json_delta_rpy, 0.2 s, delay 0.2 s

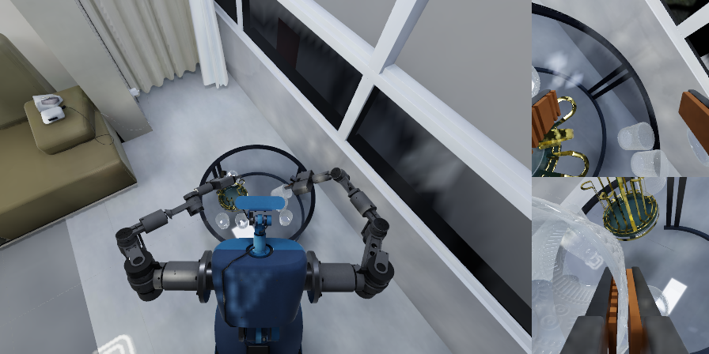R 492 -142 292, 5 75 -66, 90 -32 -30, 4. L 546 147 303, 61 -66 -45, -28 -71 65, 68. Camera -93 0 1500, 47 -2 -88, 1 -100 2

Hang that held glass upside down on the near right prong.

{"right": {"position": {"x": 2.5, "y": 28.1, "z": 36.4}, "rotation": {"roll": 11.5, "pitch": -6.0, "yaw": -0.2}, "grip": 0.00}, "left": {"position": {"x": -22.8, "y": -9.9, "z": 30.9}, "rotation": {"roll": -13.4, "pitch": 2.1, "yaw": -3.4}}}
